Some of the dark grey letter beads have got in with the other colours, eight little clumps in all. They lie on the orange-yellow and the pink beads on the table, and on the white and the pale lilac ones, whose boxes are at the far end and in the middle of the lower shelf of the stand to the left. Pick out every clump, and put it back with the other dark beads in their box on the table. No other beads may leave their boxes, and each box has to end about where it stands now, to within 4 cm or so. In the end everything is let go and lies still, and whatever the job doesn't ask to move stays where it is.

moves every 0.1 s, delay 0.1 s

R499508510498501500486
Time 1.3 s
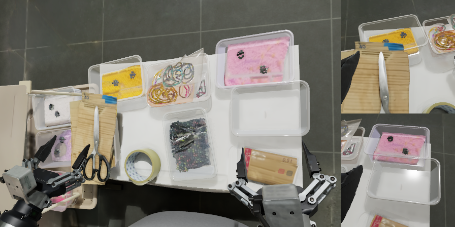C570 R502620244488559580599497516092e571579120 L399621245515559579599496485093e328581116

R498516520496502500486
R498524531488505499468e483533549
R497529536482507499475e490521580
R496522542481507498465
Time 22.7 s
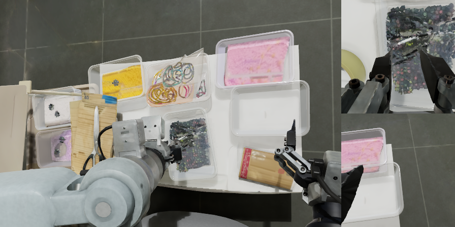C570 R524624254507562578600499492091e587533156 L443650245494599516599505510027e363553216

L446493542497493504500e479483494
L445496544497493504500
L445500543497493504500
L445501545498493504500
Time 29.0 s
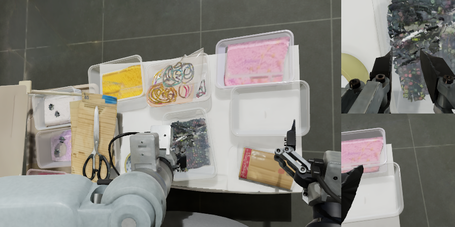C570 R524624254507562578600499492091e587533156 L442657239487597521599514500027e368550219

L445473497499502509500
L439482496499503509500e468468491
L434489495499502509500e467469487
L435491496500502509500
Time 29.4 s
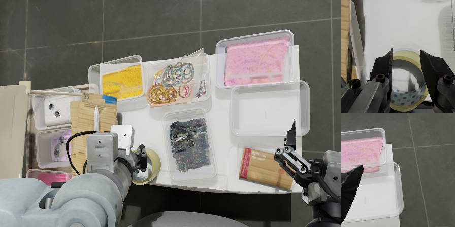C570 R524624254507562578600499492091e587533156 L417648239475594521596527497027e355540215

L434494495500502509500
L434494495499502509500
L434495495499501509500e474476481
L434496496500501510500e478476482
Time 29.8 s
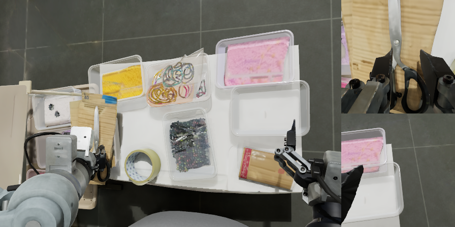C570 R524624254507562578600499492091e587533156 L390646238463590521592539495027e342532207

L434500495500502512500
L434505494499501512500
L441517494500499511500
L447527496501498511500e502506502
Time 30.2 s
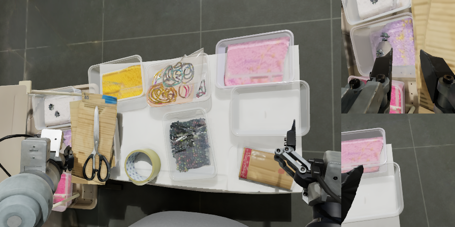C570 R524624254507562578600499492091e587533156 L364648237449583523585553495027e336528202

L461528495500499507500e506504507
L472522499500499504500
L478518501
L481517501501499500500
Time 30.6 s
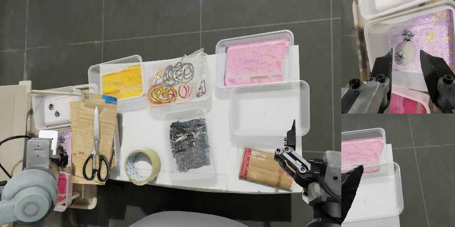C570 R524624254507562578600499492091e587533156 L352658236444579522581559496027e336530202

L483515501502498499500
L484515500501497498500e499500499
L486515502501497498500e500500500
L485513504502497498500
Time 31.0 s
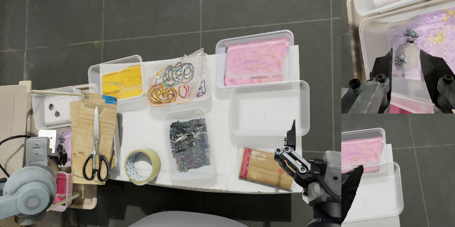C570 R524624254507562578600499492091e587533156 L346664237445581522583556499027e334532201

L491508502
L495503500
hold
hold
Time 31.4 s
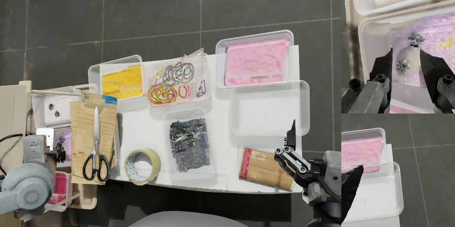C570 R524624254507562578600499492091e587533156 L343666237446581522583555501027e334533200

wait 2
L498505502501499498500
L495510502502498497500
L492512502502497497500
L493512502502497497500
L494511503502497498500
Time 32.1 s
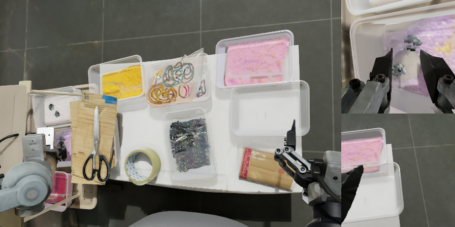C570 R524624254507562578600499492092e587533156 L342671238449583523586551505027e333534199

L496511502501497498500
L497509502501498498500
L497508503501498498500
L498508502
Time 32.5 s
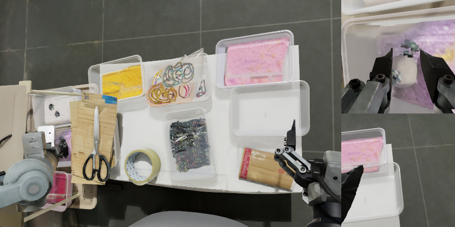C570 R524624254507562578600499492092e587533156 L341675239451584522587548508027e332536198

L497507501501498499500
L498505501501499499488e497505496
L498504501500499499488
L498503499500499500476
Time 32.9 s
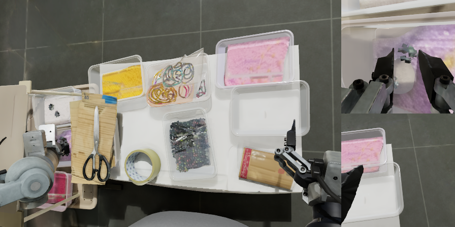C570 R524624254507562578600499492092e587533156 L341677240452585523588547510018e332538198

L498502499500500501482
L498501499500500500487
L499501499499500500487
L499501499499500500487
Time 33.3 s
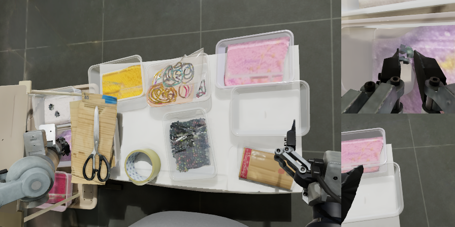C570 R524624254507562578600499492092e587533156 L340677240452585523588547511014e332538198

L499501498
L499501498
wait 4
L499495497499501501490
L499489496499503503490
L502485497499504504490
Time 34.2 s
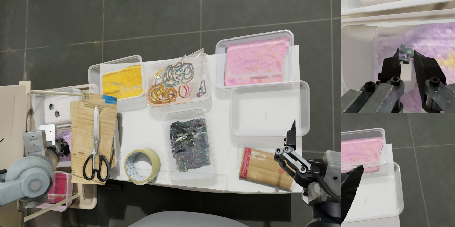C570 R524624254507562578600499492092e587533156 L339676238450584522587549509014e332537198

L505484499499504503490
L507483499498504503490
L508482499498504504490
L510482499499504504490
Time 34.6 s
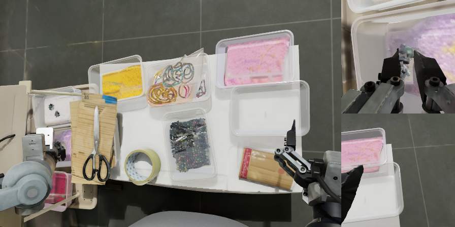C570 R524624254507562578600499492092e587533156 L341669237447582522584554503014e332534198

L512483499498504503490
L514484499498504502490
L516483501499503502490
L518483501499503501490
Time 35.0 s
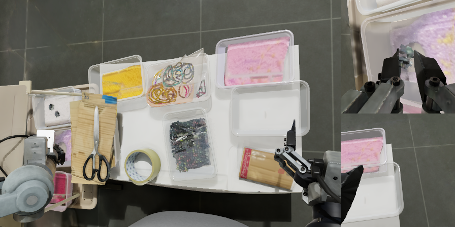C570 R524624254507562578600499492092e587533156 L345663235444580522582558497014e334532200

L520483503499503500490
L521483503
L523483503500502499490
L532476504500502496490
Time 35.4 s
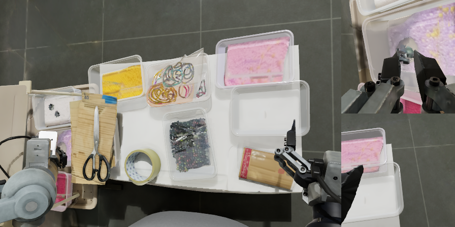C570 R524624254507562578600499492092e587533156 L352658235445581522582557494014e336528202

L539470505500502494490e507477505
L553471507501502491490e511478509
L563475506502500488490
L569484505502499488490
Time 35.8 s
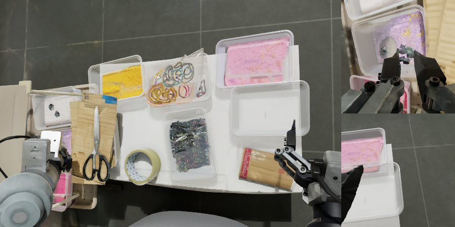C570 R524624254507562578600499492092e587533156 L371648235455587521588547494014e340524206

L571491505502499489490
L571498503502499490490
L569500503502498490490
L569502503502498490490
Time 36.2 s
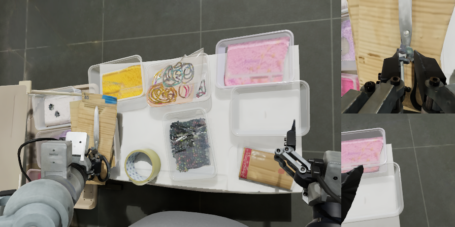C570 R524624254507562578600499492092e587533156 L400647235468592521594533497014e351526213

L569502504502498491490
L569505503502497491490
L568507504502497490490
L563516503501497490490e527536509
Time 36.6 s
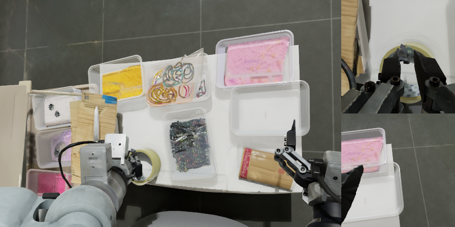C570 R524624254507562578600499492092e587533156 L428650234480596521598520501014e364535220

L558523503501497491490e525543505
L541527501501497493490
L529526503502498494490
L517521503501498496490
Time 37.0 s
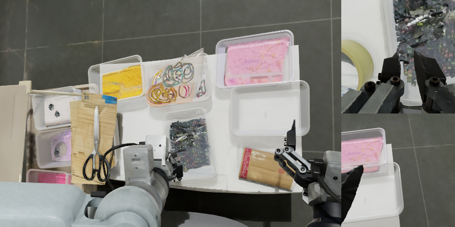C570 R524624254507562578600499492092e587533156 L447660234490597522600509504014e372548221

L512517501500498497490e504522496
L506509503501499499515e500516496
L502503502501499500515
L501498503501500500512
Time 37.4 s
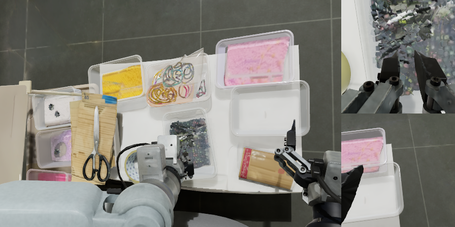C570 R524624254507562578600499492092e587533156 L449666234492597522600507505023e374554220

L502497502
L502497502
L502497502
L502497502
L501498502
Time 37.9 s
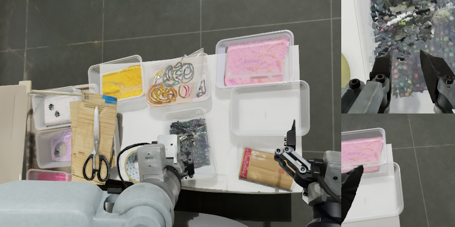C570 R524624254507562578600499492092e587533156 L450666234492597522600507505027e374554220

L500498501
hold
hold
hold
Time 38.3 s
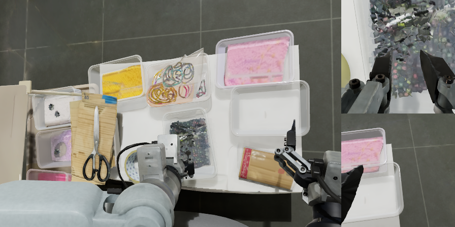C570 R524624254507562578600499492092e587533156 L450665234492597522600507505027e373552220

hold
L494488500500500501500
L488476499499500503500
L473467498499502505500
L461465495499503507500
L447472492499503507500
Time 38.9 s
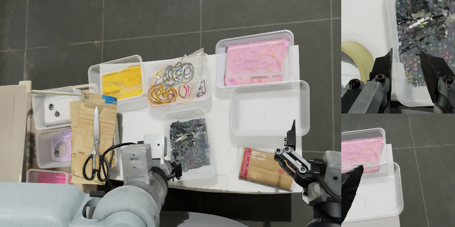C570 R524624254507562578600499492092e587533156 L439653234485597522599514503027e366545219

L442480490499503507500
L436486489499503508500
L438488490499503508500
L436491489498503508500
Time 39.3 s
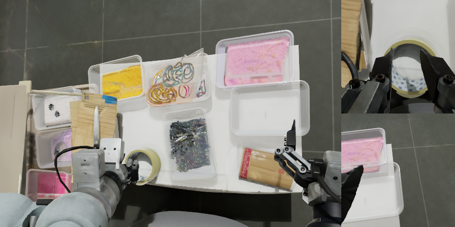C570 R524624254507562578600499492092e587533156 L414646232476595522597525499027e351535213

L437492489498503507500
L436494489499502508500e468475474
L437496489499502508500e473475475
L436502489499503509500
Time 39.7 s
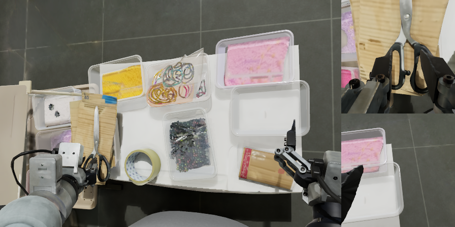C570 R524624254507562578600499492092e587533156 L387643229466591522593536495027e337528203

L435507488499502510500
L439518487498501511500
L442526488498501511500
L452531490498500509500
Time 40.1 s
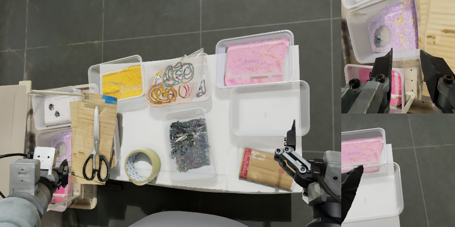C570 R524624254507562578600499492092e587533156 L362649227454585524587549492027e330526196

L461531492499498507500e505508506
L472525497500498504500e507504508
L477519499
L481516500499499501500
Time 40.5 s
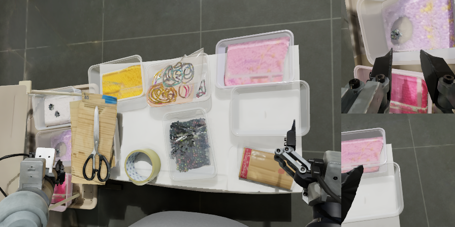C570 R524624254507562578600499492092e587533156 L350659226448582523583555493027e331529197

L482516499499498501500
L483515501
L483515501500497500500
L484514501500497500500
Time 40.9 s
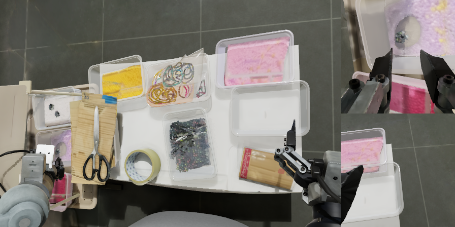C570 R524624254507562578600499492092e587533156 L345664227447582521584555494027e330531196

L485514501500497500500e501503501
L491509500
L496503499
L499501498
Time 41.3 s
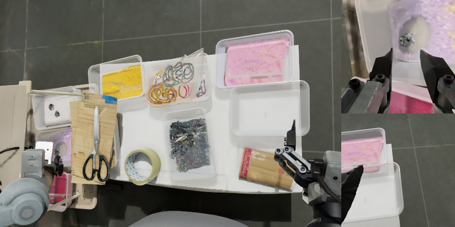C570 R524624254507562578600499492092e587533156 L341667227447582520584555496027e330532196

L499501498
L499501498
L499501498
L500501499
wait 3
L496506501500499499500
L493511502
L490512503501498500500
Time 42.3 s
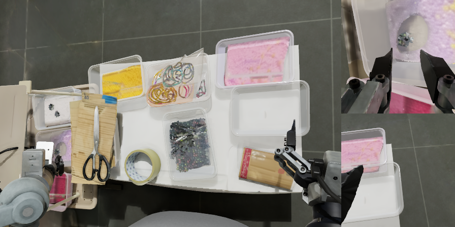C570 R524624254507562578600499492092e587533156 L340670227448583519584554497027e330533196

L490512503501497500500
L492510504
L494509505500498500500
L495508504
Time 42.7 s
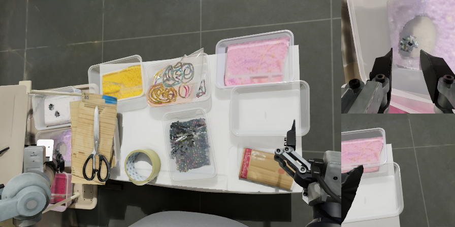C570 R524624254507562578600499492092e587533156 L337675228447583518584554500027e331535197

L496506504501499499500
L497505503501499499488
L497504502500500500488
L497503501500500500476
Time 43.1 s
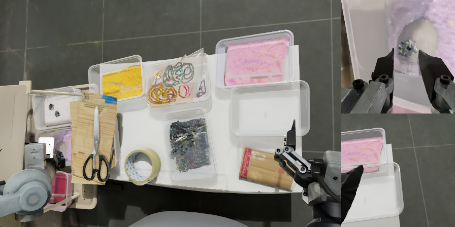C570 R524624254507562578600499492092e587533156 L335677229448583518585553501018e331536197

L498502500500500500482
L499501500500500500489
L499501500500500500489
L499501500500500500489
hold
L502496499500501501490
L504491498499502501490
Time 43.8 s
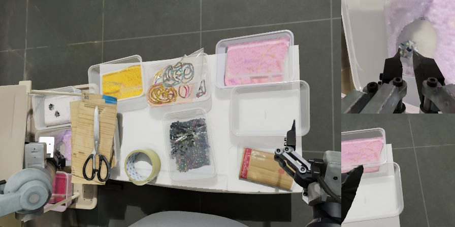C570 R524624254507562578600499492092e587533156 L335677229447583518585553501012e331536197

L508488498
L508486498500502501490
L509486497499503501490
L510486497499503501490
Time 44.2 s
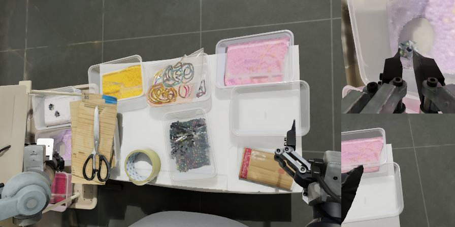C570 R524624254507562578600499492092e587533156 L338672228447583518584554498012e331534197

L511485498499503500490
L512486497499503500490
L512485497499502501490
L514486497499502501490
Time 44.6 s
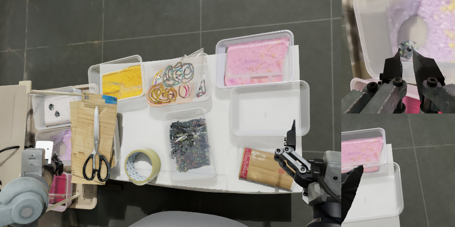C570 R524624254507562578600499492092e587533156 L342666227447582519583555495012e331531197

L517485500499503500490
L518485500
L519484501
L520484501500502499490
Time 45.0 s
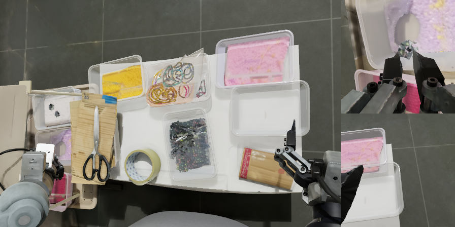C570 R524624254507562578600499492092e587533156 L348660226447582519583555492012e332529198

L526480503500502497490
L532476502500502496490
L546471506501501493490e509482508
L555468506501500491490e512479510
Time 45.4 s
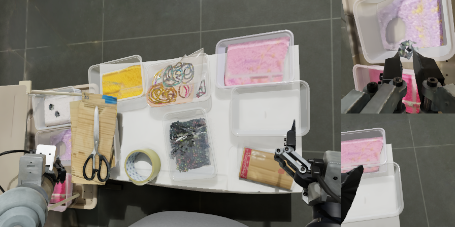C570 R524624254507562578600499492092e587533156 L361652226452586519586550491012e334525200

L563473510502500490490
L565482508501500490490
L567491507501500490490
L567496506502499491490
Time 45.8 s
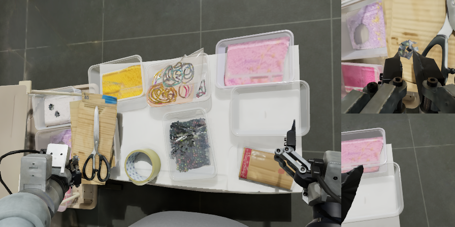C570 R524624254507562578600499492092e587533156 L387644228465592520593537493012e342522207

L566502505502498492490
L566504506502498492490
L565506506502498492490
L565507507502498492490
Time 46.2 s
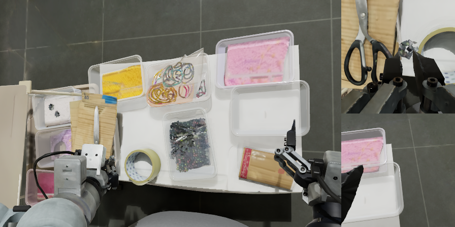C570 R524624254507562578600499492092e587533156 L414646229475595521597526497012e356528216

L565511507501498492490
L565513507501498492490e534534513
L559519506502497492490e529540508
L553526505502497492490
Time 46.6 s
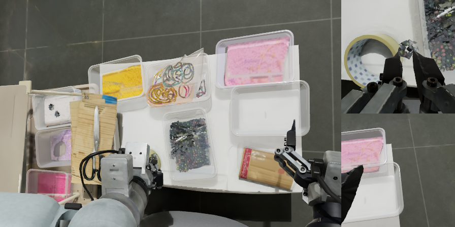C570 R524624254507562578600499492092e587533156 L441652231486596522599514500012e370539222

L538528504501498494490
L525527505501498496490
L515522504501498497490e505527495
L511518502e502526494
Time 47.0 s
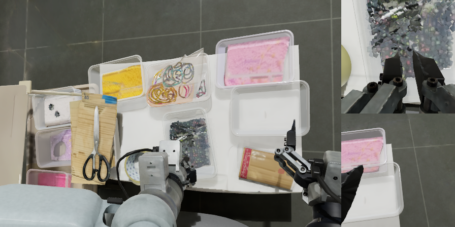C570 R524624254507562578600499492092e587533156 L453663232493597524600507503012e378550222

L506509500499499499517
L502502502500500499517
L501499502500500499514
L500500500500500500505
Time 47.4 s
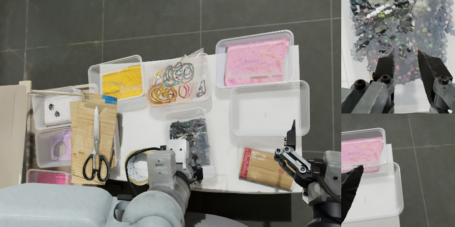C570 R524624254507562578600499492092e587533156 L455665232494597523600506503027e378555221

hold
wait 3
L493488501500501502500
L485477503500501504500
L471466507501502506500
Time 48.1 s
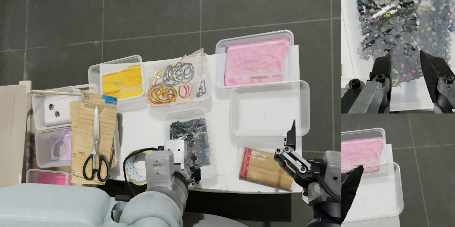C570 R524624254507562578600499492092e587533156 L452661233491597523600509503027e375551221

L461462507500502508500
L449469509500502509500
L443479511501503508500
L435488511500502509500
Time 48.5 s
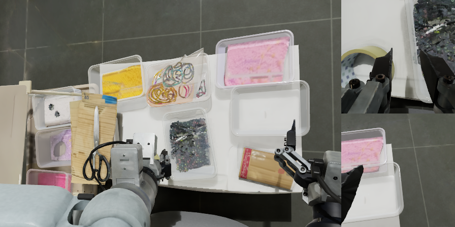C570 R524624254507562578600499492092e587533156 L432649237480595524598521500027e365541220

L435492510500502510500
L435494511500502510500
L435496510500502509500
L435496511500501509500e475476485
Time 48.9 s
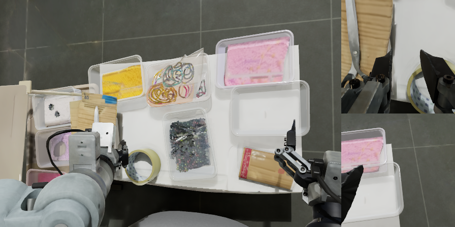C570 R524624254507562578600499492092e587533156 L405646243468591526594534497027e352533214

L435497510500501509500e479476485
L434497511500501510500
L433500509500501511500
L435506509501499513500
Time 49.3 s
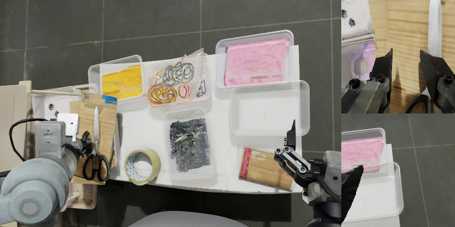C570 R524624254507562578600499492092e587533156 L379645248456586527588547495027e344527209

L435512508501498514500
L442522508501497513500e506507505
L448529507502496511500e512512510
L462526507502497507500
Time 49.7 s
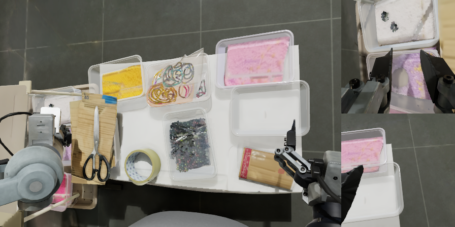C570 R524624254507562578600499492092e587533156 L356653253441576528579562499027e343529208

L470520504502496504500
L478515505503496501500
L481515504503496500500
L481513504503496499500e502503501
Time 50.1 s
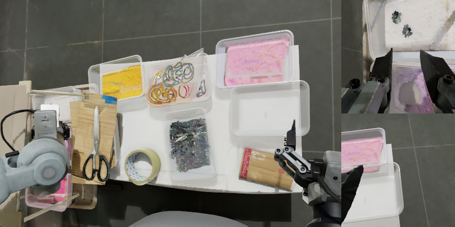C570 R524624254507562578600499492092e587533156 L347660255438573527577564506027e344533209

L482513504503495499500e501502501
L484511506504495498500
L486512505504495497500
L490507503503496499500
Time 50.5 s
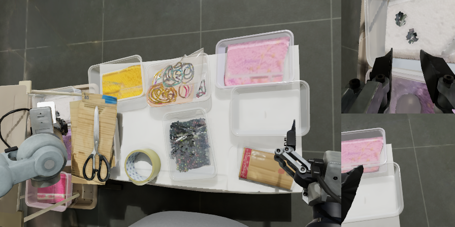C570 R524624254507562578600499492092e587533156 L341665256438574527578560514027e344535209

L496502502
hold
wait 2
L497505502502498499500
L494509504504495498500
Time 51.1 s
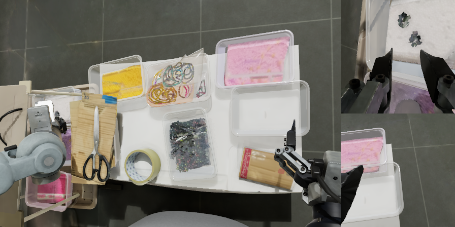C570 R524624254507562578600499492092e587533156 L339666257438574527578560517027e343537208

L493512504504494498500
L493512504505494498500
L495511504505495498500
L496511503504495498500
